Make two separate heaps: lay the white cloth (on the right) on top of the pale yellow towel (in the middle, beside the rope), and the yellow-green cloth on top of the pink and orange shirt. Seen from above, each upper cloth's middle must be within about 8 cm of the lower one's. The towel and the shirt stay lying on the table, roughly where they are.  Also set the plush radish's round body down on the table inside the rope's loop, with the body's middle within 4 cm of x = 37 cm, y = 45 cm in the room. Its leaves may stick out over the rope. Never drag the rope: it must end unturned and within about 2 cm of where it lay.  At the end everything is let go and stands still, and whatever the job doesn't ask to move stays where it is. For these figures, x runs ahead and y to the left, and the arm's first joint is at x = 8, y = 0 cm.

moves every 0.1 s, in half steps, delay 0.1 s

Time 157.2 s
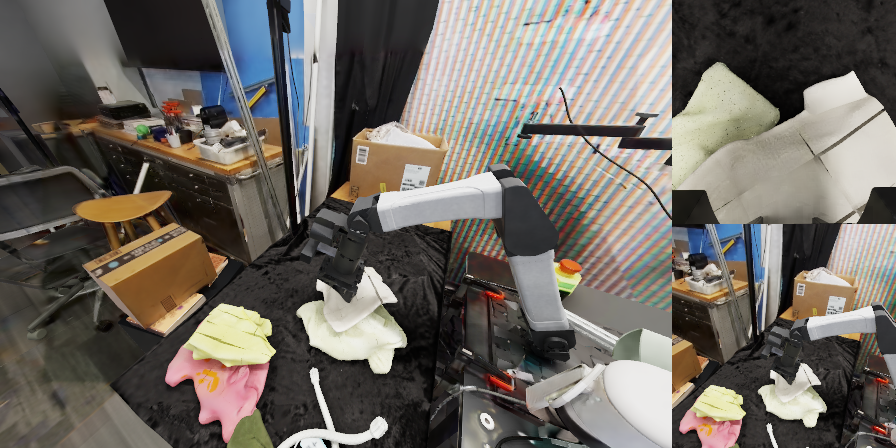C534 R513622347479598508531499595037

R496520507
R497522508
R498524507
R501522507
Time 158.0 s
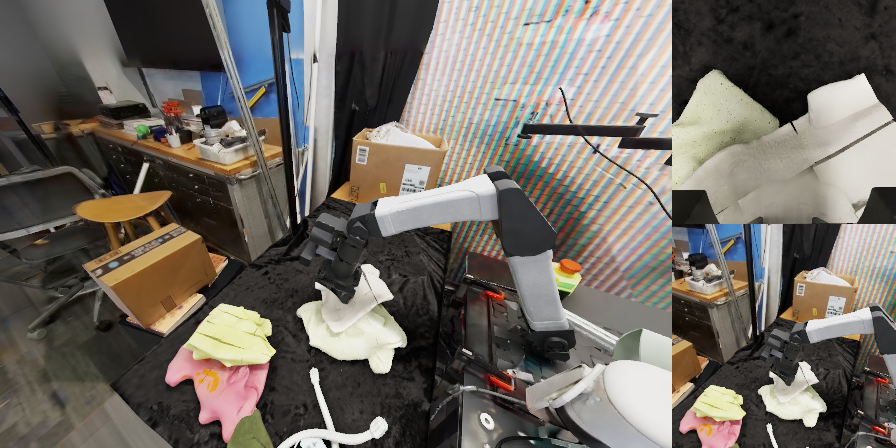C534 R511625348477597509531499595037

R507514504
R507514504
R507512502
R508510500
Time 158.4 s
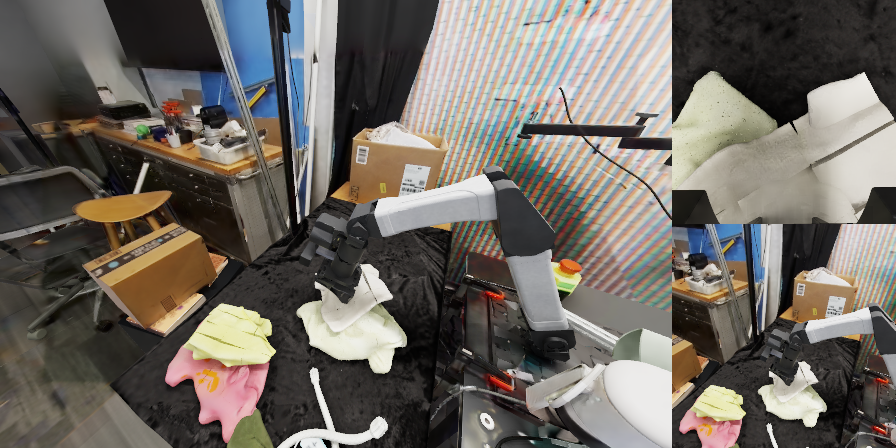C534 R511625348476597509531499595037

R507508499
R507506499
R507506499
R507504499
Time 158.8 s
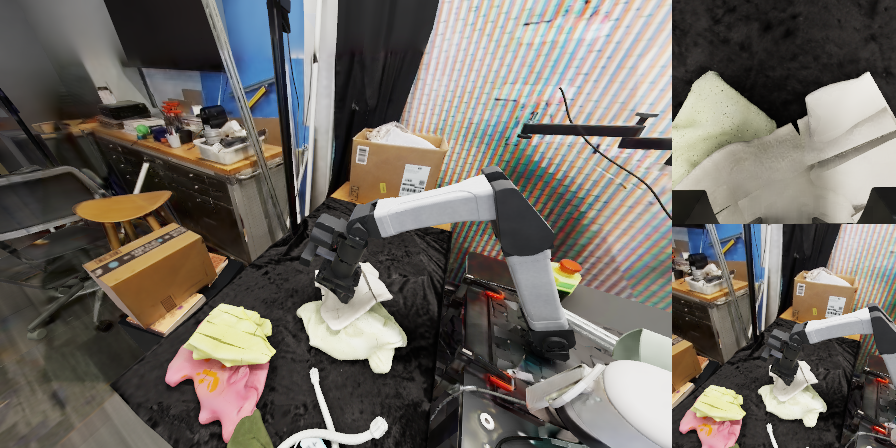C534 R511626349476597509531499595036

R507504499
R506504497500500497464
R506504497500500497464
R507504496500500497477
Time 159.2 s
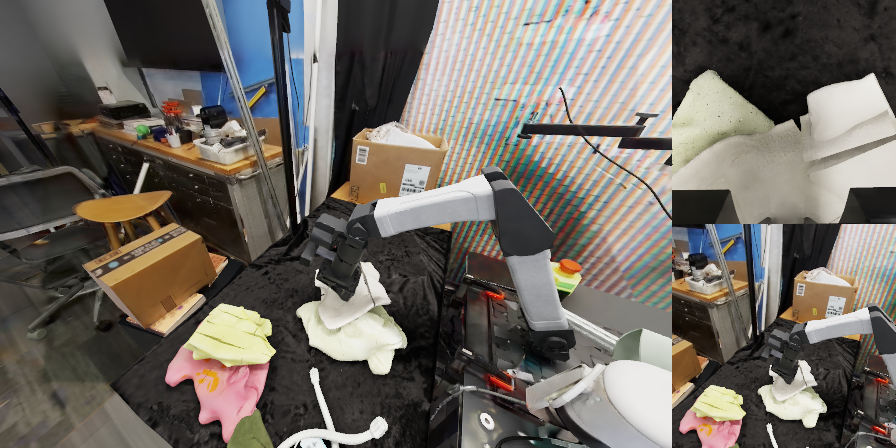C534 R511626349477597508530499595017

R504500493500500497490
R501496496501500499490
R501496496500500500490
R501496496
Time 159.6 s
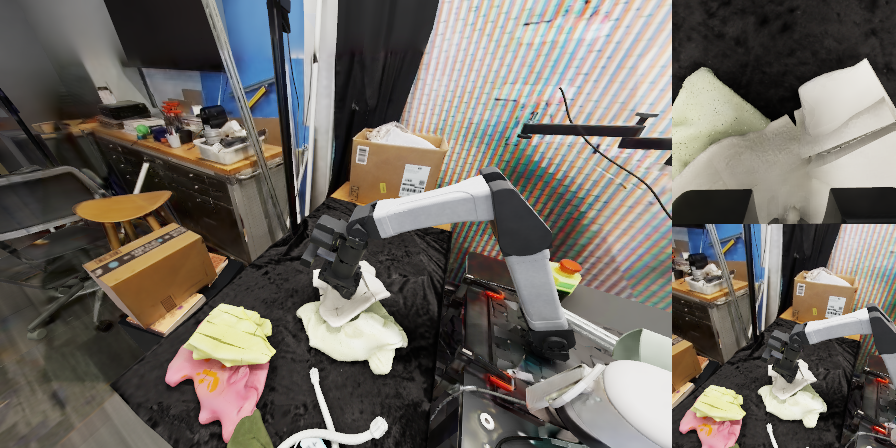C534 R512627349478597508531499595011

R501496496
R500496497
R501496499
R501496499
R501496499
R501496499
R501496499
R501496499
R501496499
R501496499
hold
hold
R500496500
R500496500
R500496500
hold
R500496500
R500496500
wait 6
R499476499
R500454497
R497420497
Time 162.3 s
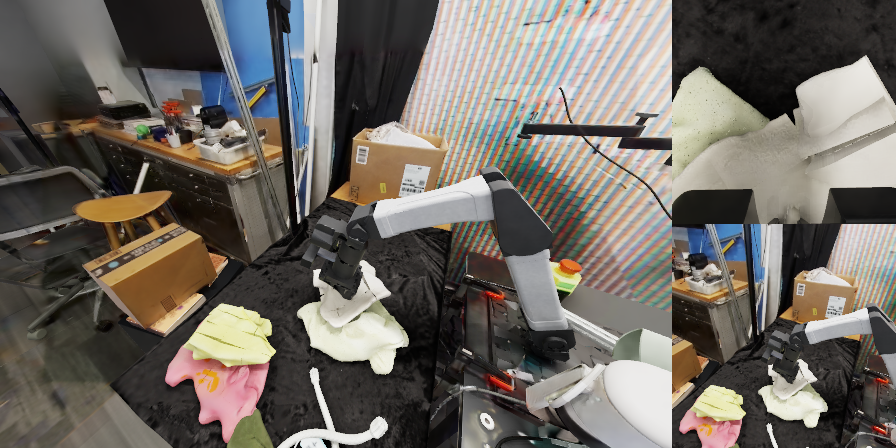C534 R513627349479598508531499595011

R490388498
R479360498504498510491
R475346494505498514492
R481344480505494514492
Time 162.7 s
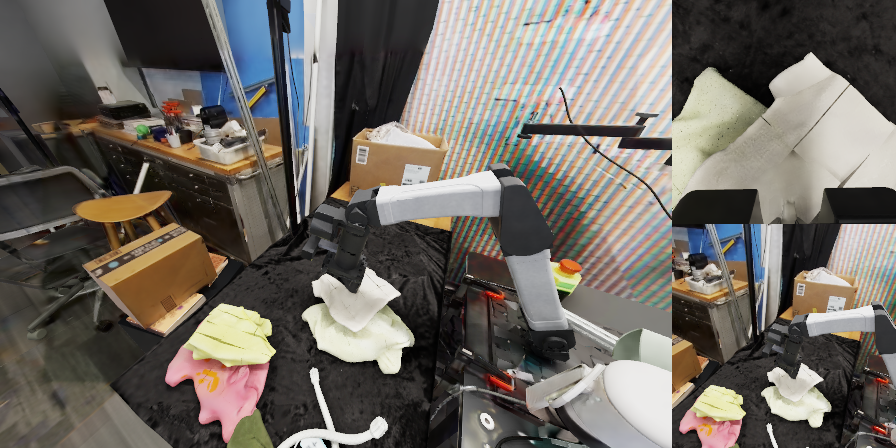C534 R515616348485599506531499595008

R489350466504492513492
R495374466503492511492
R498394472503494511492
R496430484503496511492
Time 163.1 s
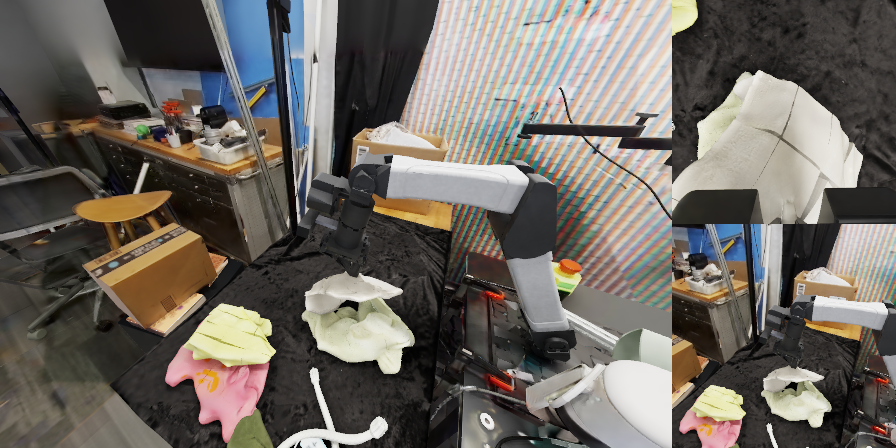C534 R514598343483598506527499596008

R492452494503498511492
R484466498504500513492
R476466501505500517492
R472466502507500519492
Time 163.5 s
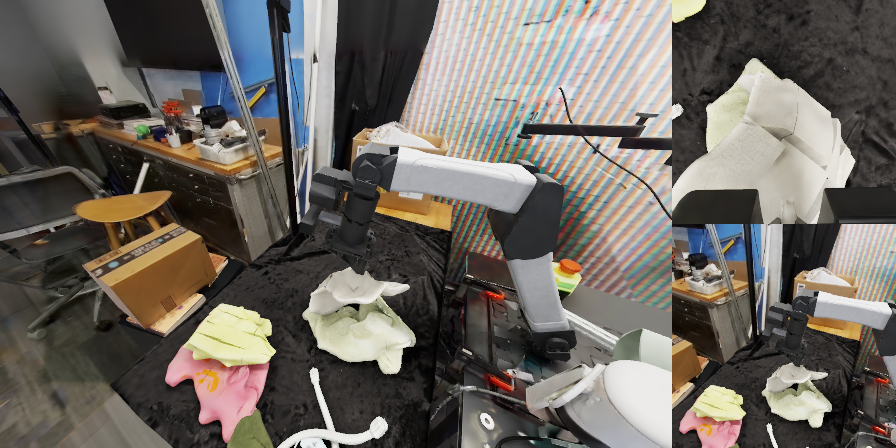C534 R517595342486599505526499597008

R469466502505500520492
R470468504505500520492
R476474504504500516492
R482482504504500513492
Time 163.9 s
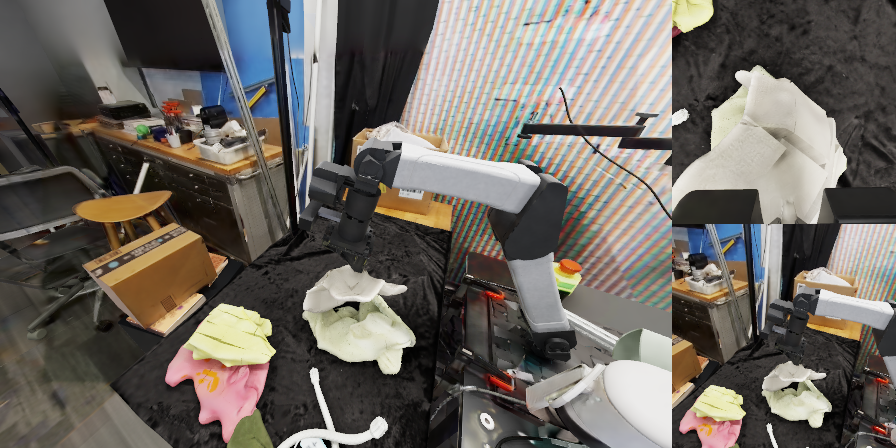C534 R516592342483598505526499597008

R484490504503500509492
R489496503
R494500503
R497502503
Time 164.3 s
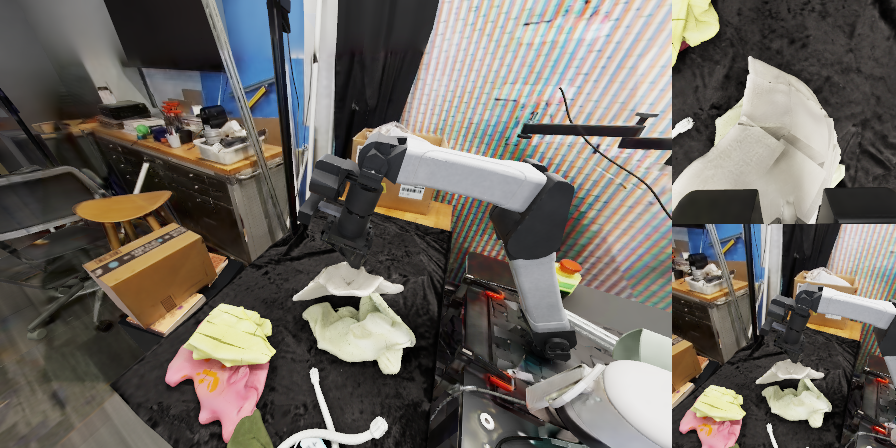C534 R514590342478597507526499597008

hold
hold
hold
hold
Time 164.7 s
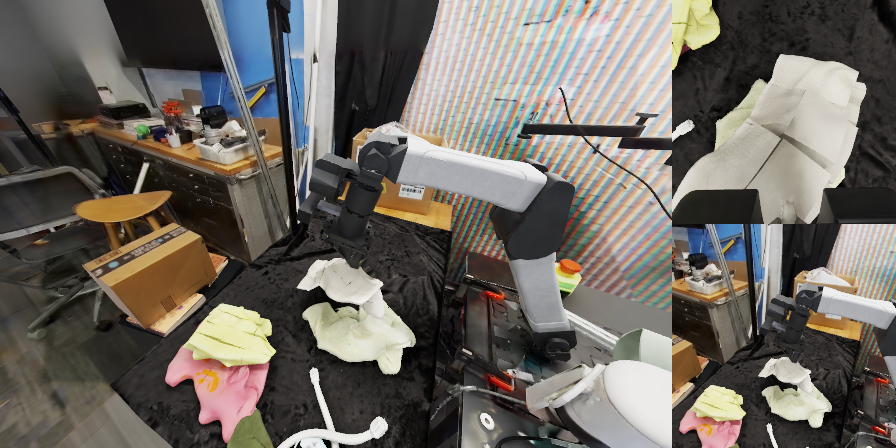C534 R513590342478597507526499597008

R501504501
hold
hold
hold
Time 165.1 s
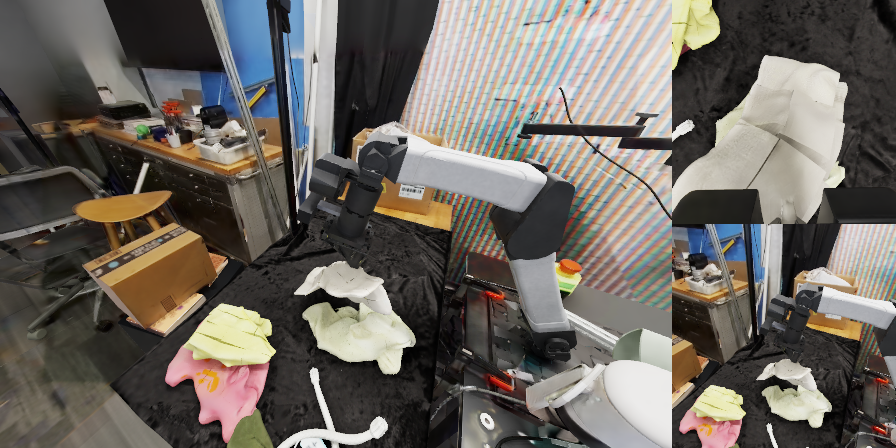C534 R513590342478597507526499597008

hold
hold
hold
hold
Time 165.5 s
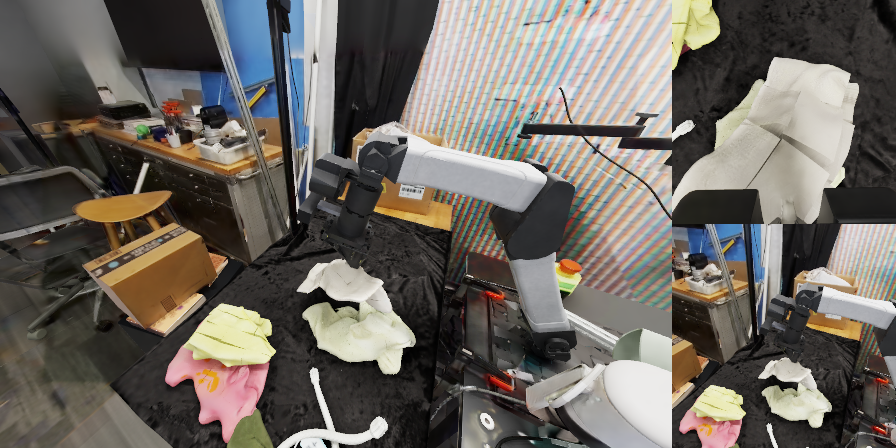C534 R513590342478597507526499597008

hold
hold
hold
hold
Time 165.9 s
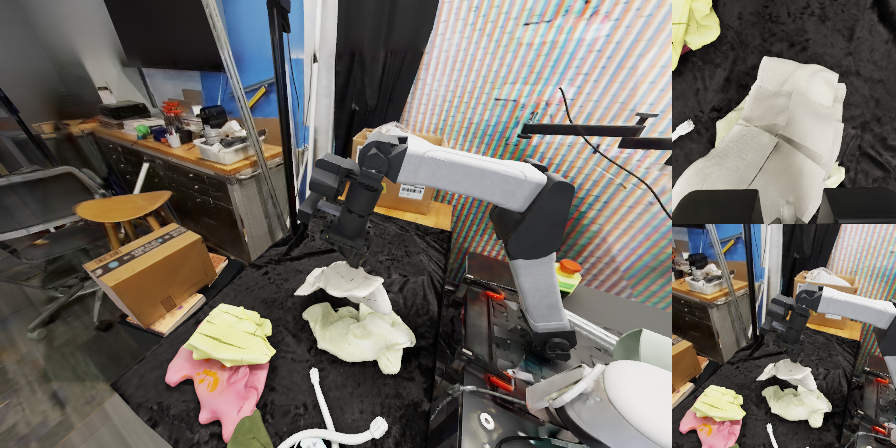C534 R513590342477597507526499597008

hold
hold
hold
hold
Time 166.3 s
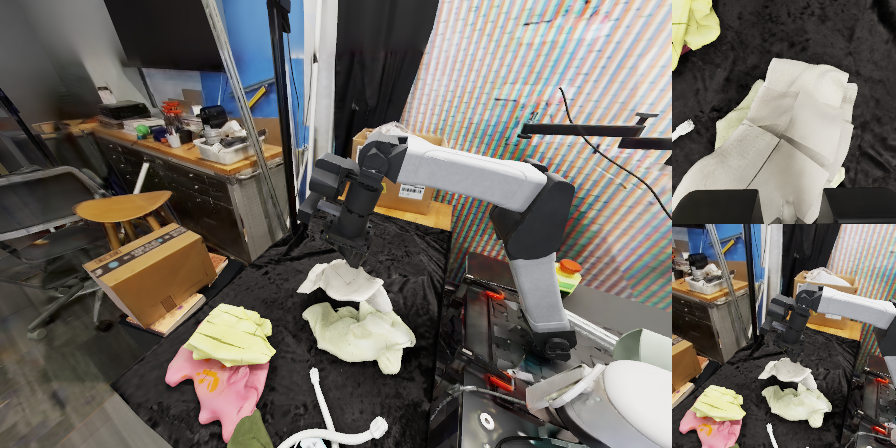C534 R513590342477597507526499597008

hold
hold
hold
hold
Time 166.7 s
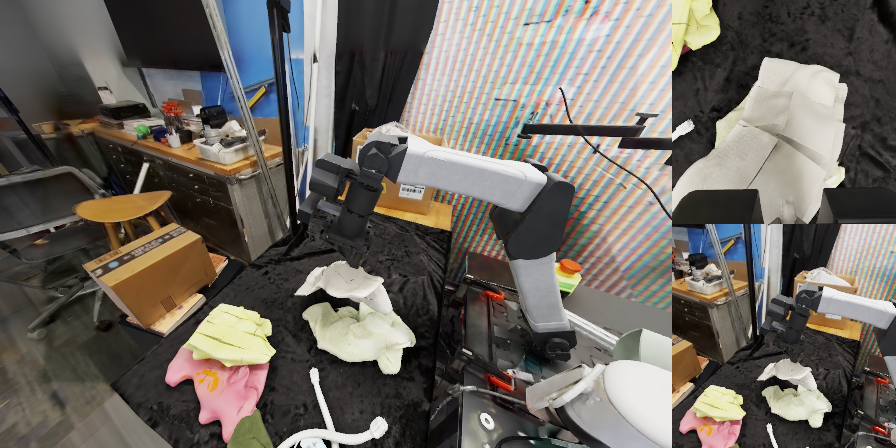C534 R513590342477597507526499597008

hold
hold
hold
hold
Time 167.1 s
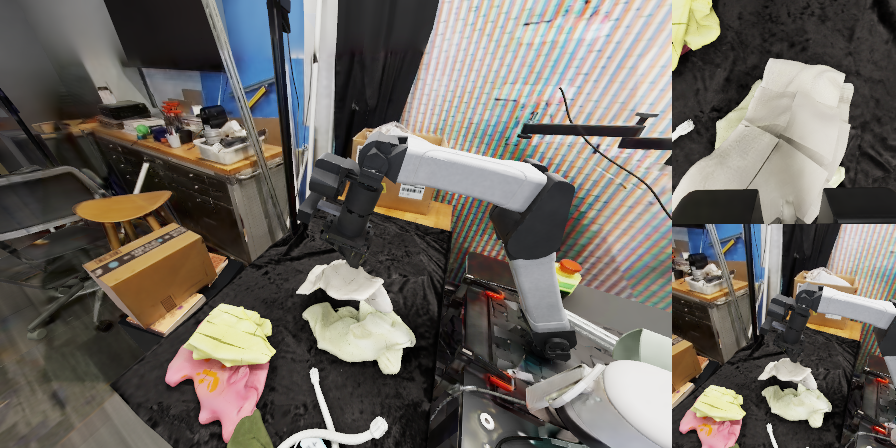C534 R513590342477597507526499597008

hold
hold
hold
hold
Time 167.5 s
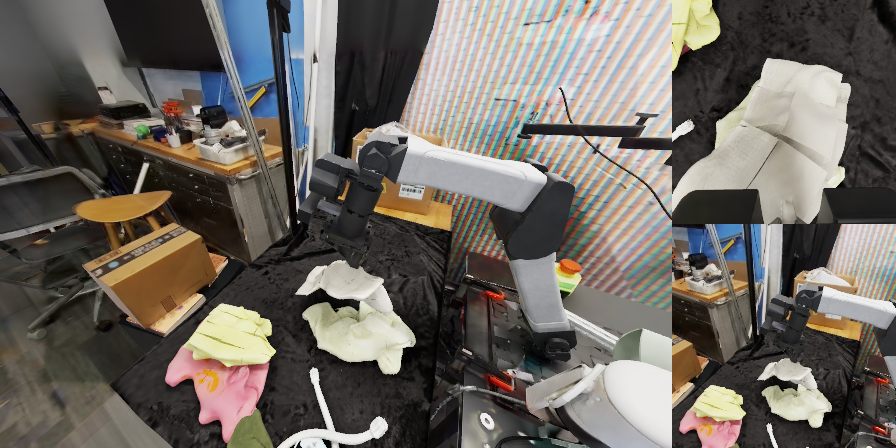C534 R513590342478597507526499597008

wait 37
R513494496503500509493
R524488493504500516493
R550480485507500527493
R557454481512498544493
R557448478513498551493
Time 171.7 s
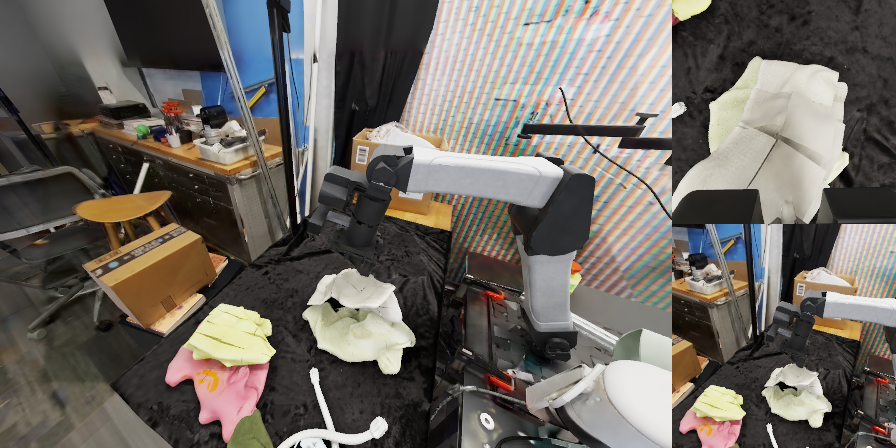C534 R522594340480598506526499597008

R550456480512500550493
R519474488509500538493
R507516490507498524493
R500546492504498516493
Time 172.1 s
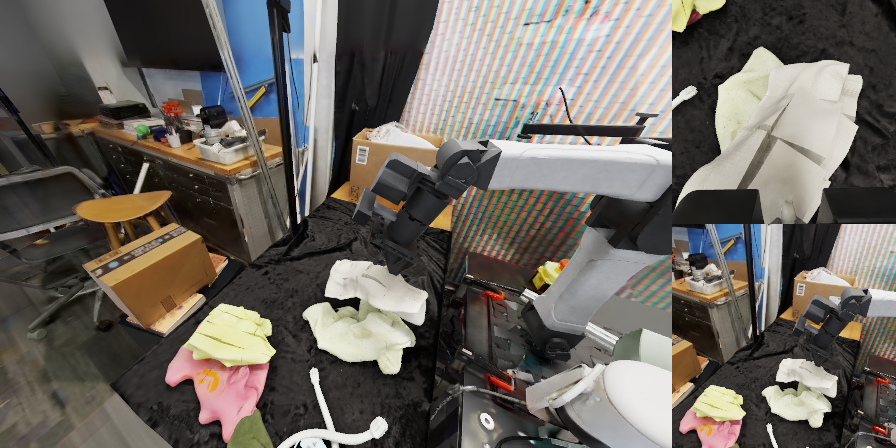C534 R533589337464593511526499596008

R499568484500498508493
R489566480498498507493
R468556470497498506493
R457554458494498503493
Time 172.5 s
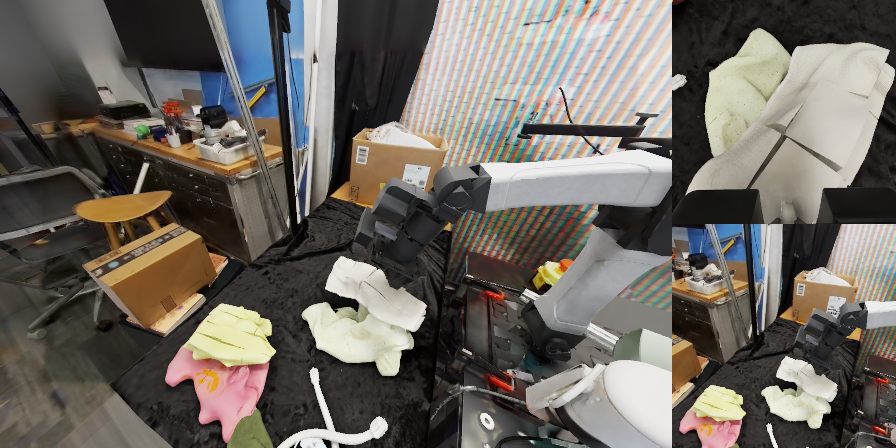C534 R535599335466594510525499597008

R454560455493500498493
R463564458493502496493
R474544473494504500493
R478536480496504501493
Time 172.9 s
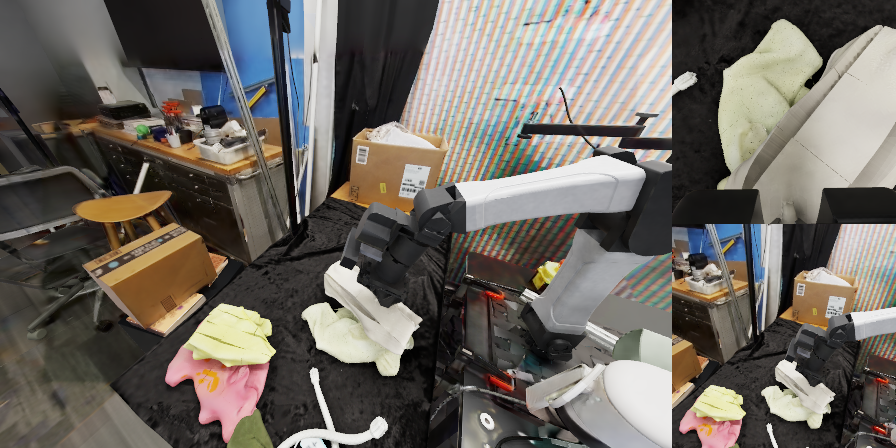C534 R530608329470595506523501597008

R481534483496504501493
R482540481496502499493
R485536481
R486528483496502501493
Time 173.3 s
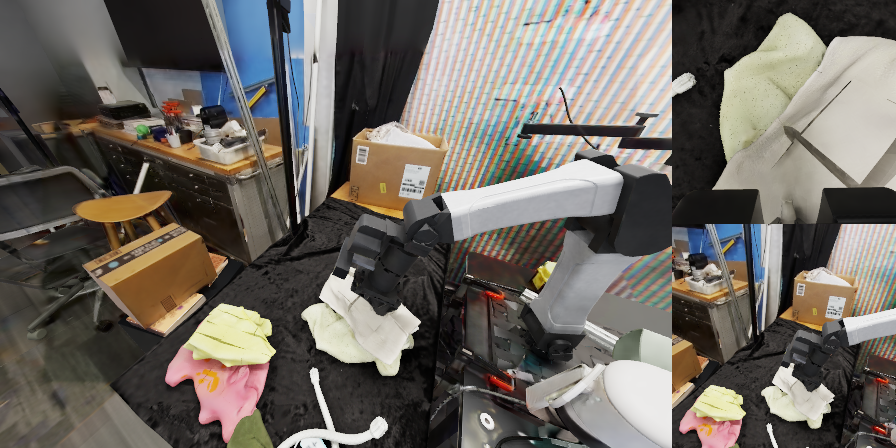C534 R528612328472596505525502597008

R486522483
R486524483496502501493
R488528481
R488530481497500500493
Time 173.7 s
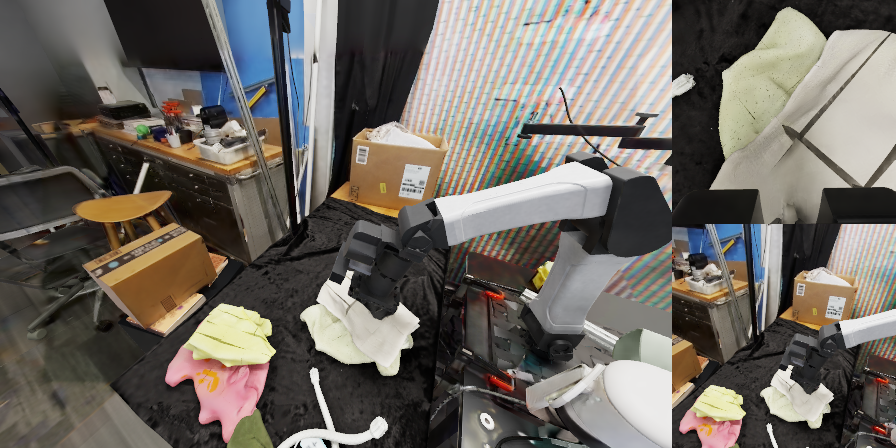C534 R527615327474596505526502597008

R489526483
R490522484
R492520486
R495520486
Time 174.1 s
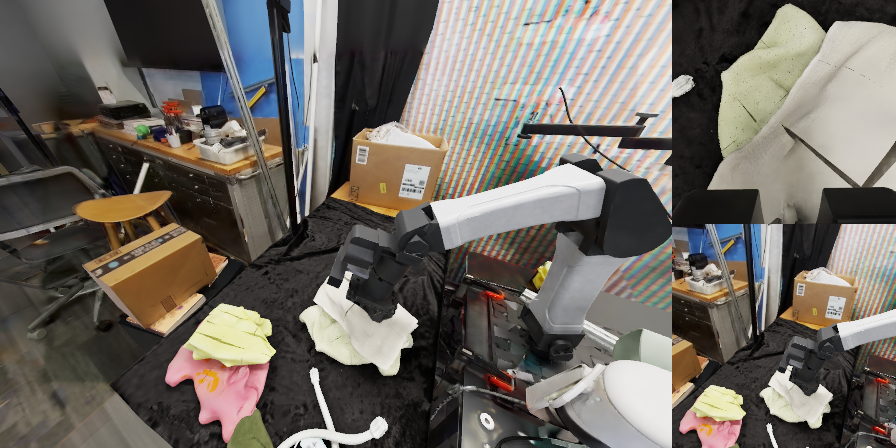C534 R526616326474596505526502597008

R493518487
R493518487
R496518487
R502516490
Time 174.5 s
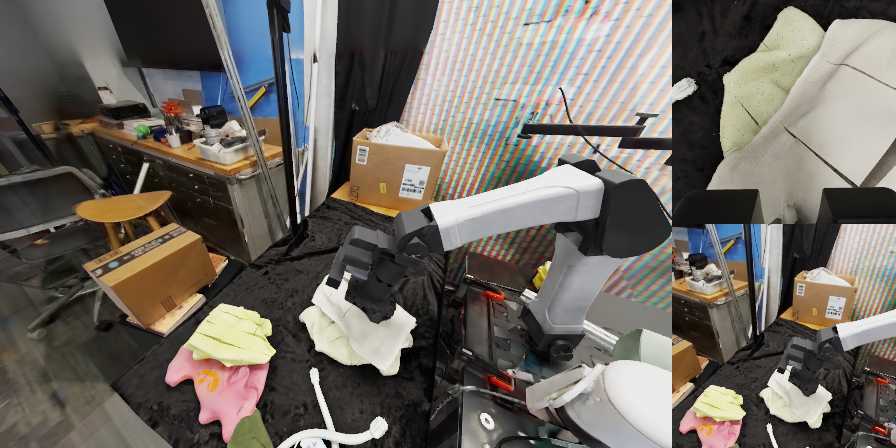C534 R525616326473596505526502597008

R504514493
R507510496
R510508496497500494493
R510508496497500494493
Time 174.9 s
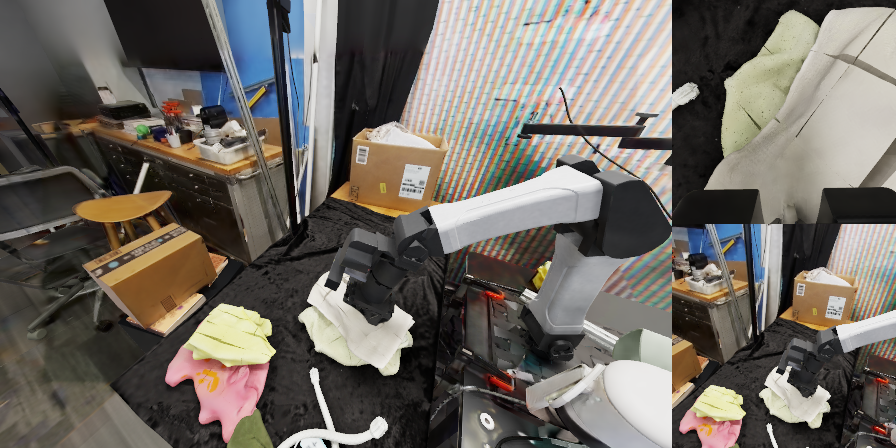C534 R524617325471596506526502597008

R510508496497500494493
R510508496497498494493
R510506496
R510506496497498494493
R510506496497498494530
R510506496497498494530
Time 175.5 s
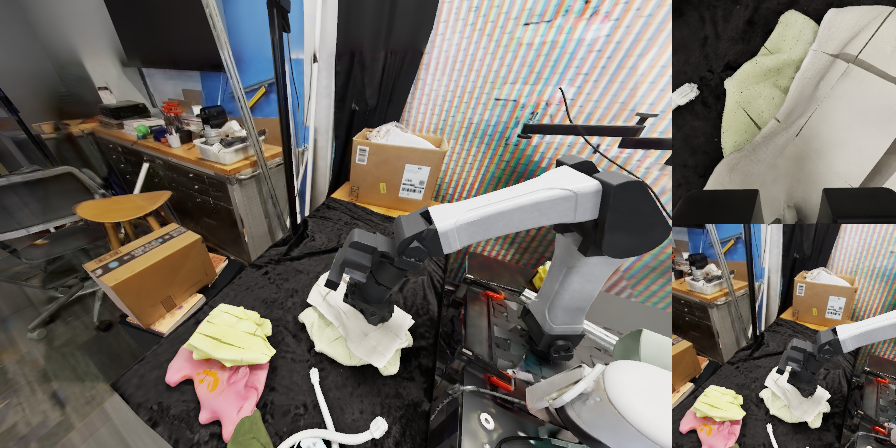C534 R524617325471596505526502597009

R510506496497498494526
R510504502
R510502507
R510502507
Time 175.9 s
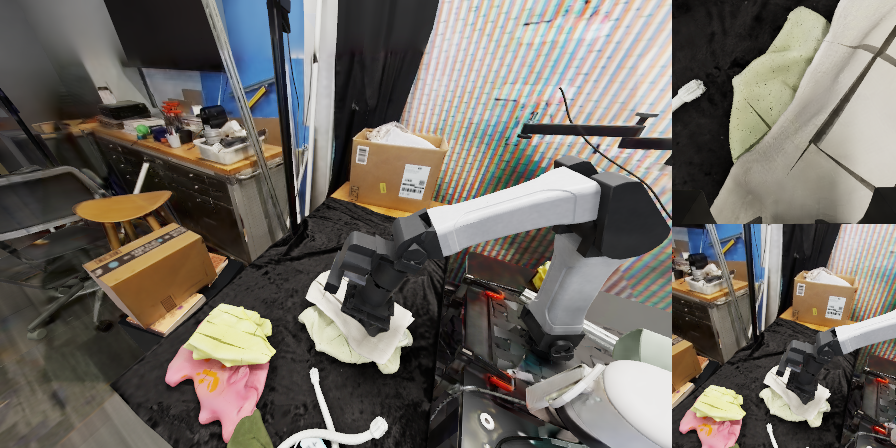C534 R524618324472596504525504597038

R510502504
R510478504
R510454504
R507416504
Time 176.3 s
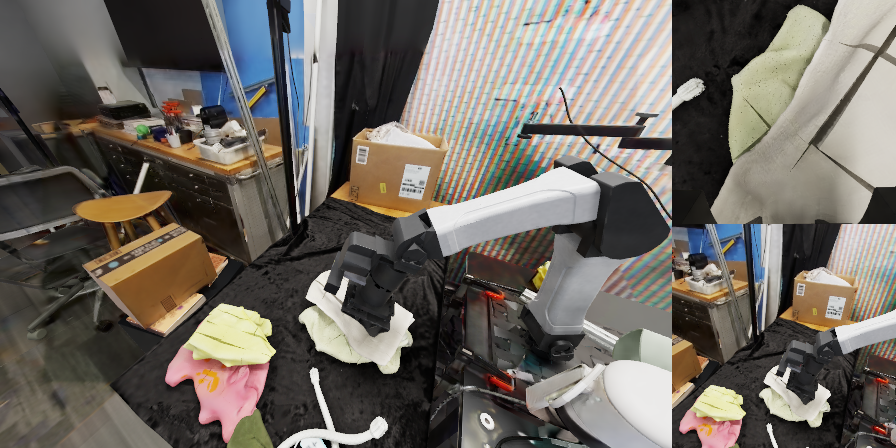C534 R525618324472596504525503597038

R503380506501498499500
R498354510504494501500
R501344513506490500500
R514370512504488496500
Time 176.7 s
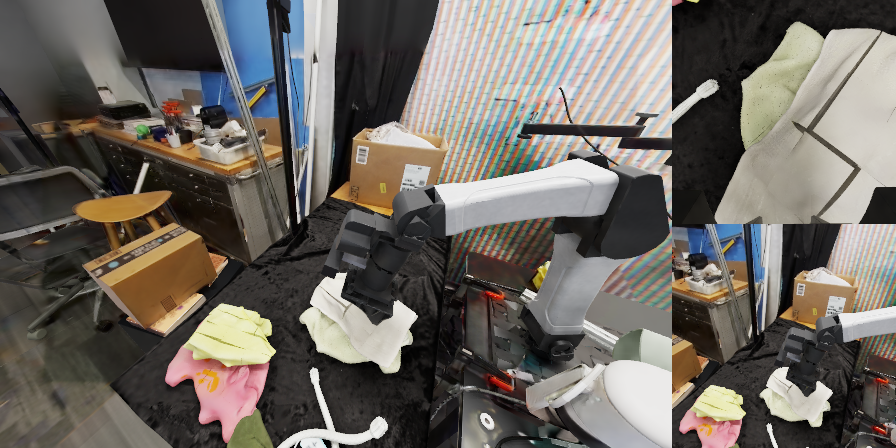C534 R524604324474597503524503597038

R525398512503490492500
R531440509503492489500
R527462508503494492500
R517472506
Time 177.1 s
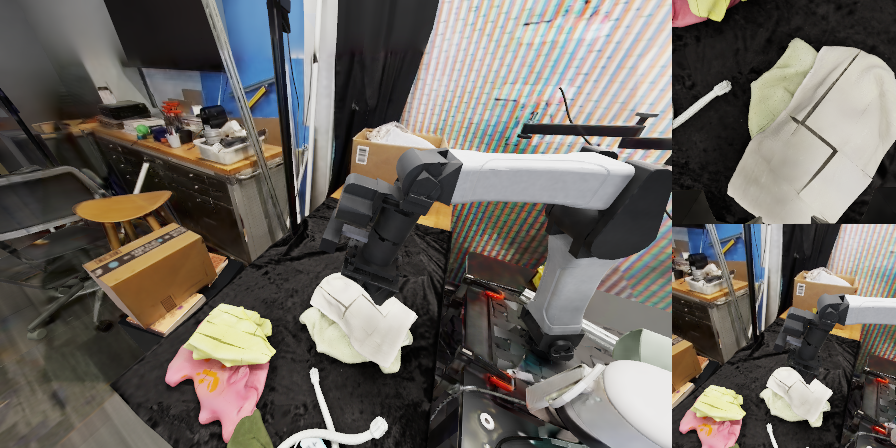C534 R525592324477597503521502598038

R507470507
R500468508503498509500
R494468508503498509500
R494470508503498509500
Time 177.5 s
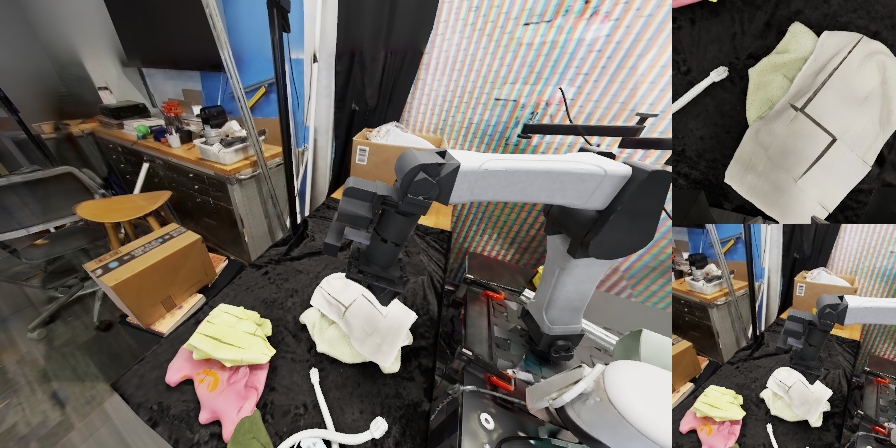C534 R527592324481598503520501598038

R494474506503498509500
R500486503
R504492501
R504492501
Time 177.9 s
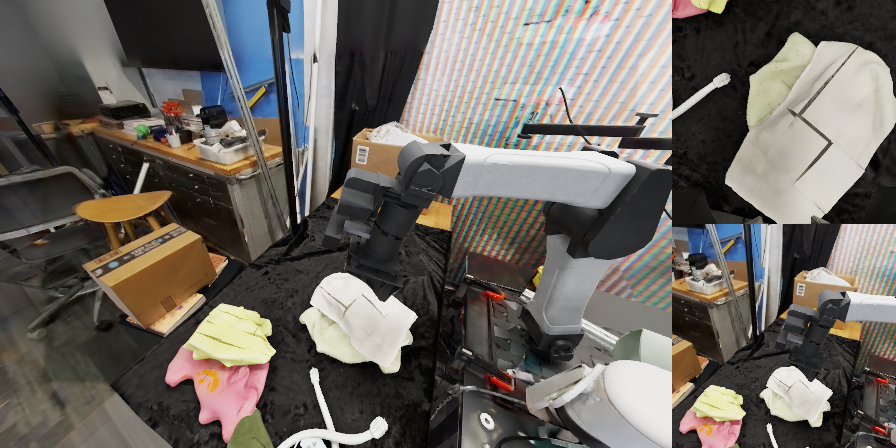C534 R526589325478598503518501598038

R504492501
R503492500
R503492500
R503494500
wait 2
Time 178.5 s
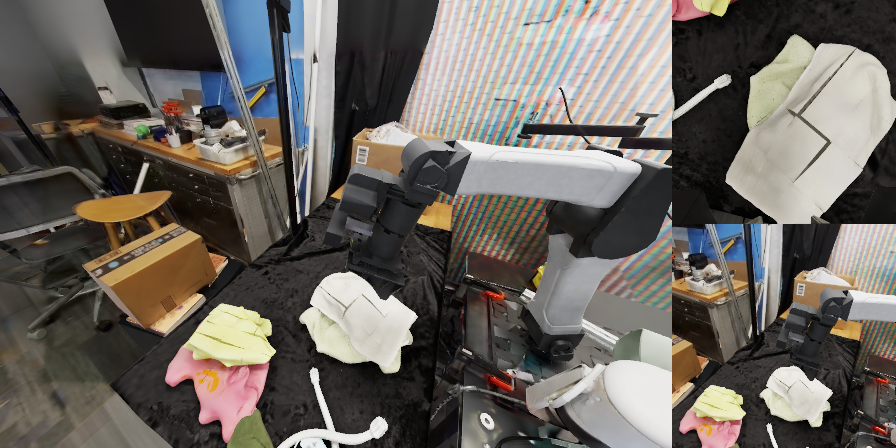C534 R526588325477597503518501598038

R500504500
R500504500
R500504500
R500504500
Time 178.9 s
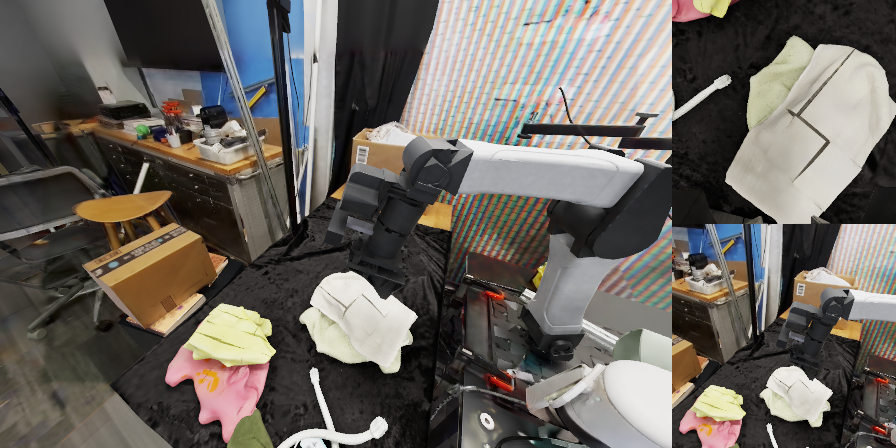C534 R526587325477597504518501598038

R500504500
R500504500
R500504500
R500504500
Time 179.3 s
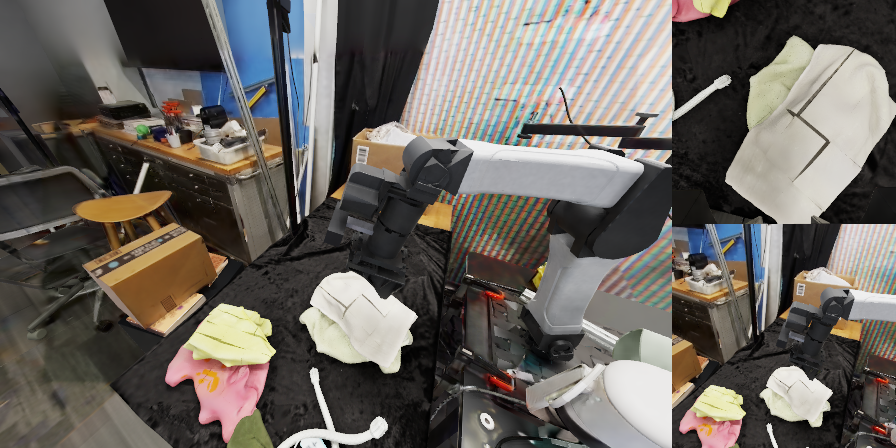C534 R526587325477597504518501598038

R500504500
R500504500
hold
hold
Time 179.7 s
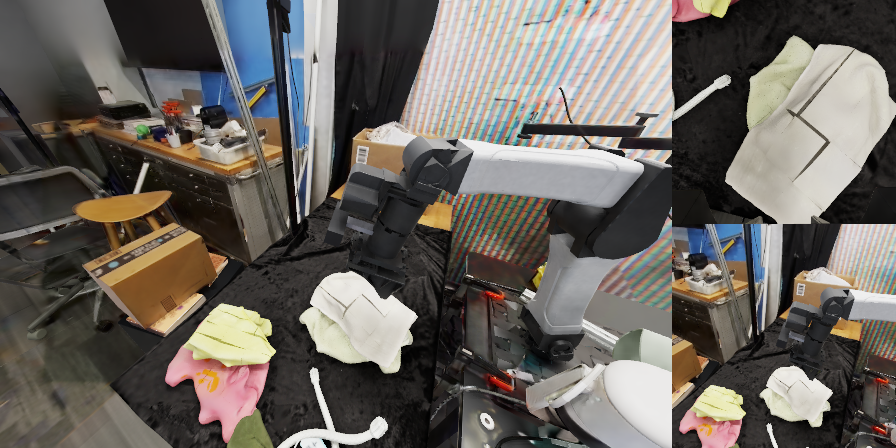C534 R526587325477597504518501598038

hold
R500504500
R500504500
done
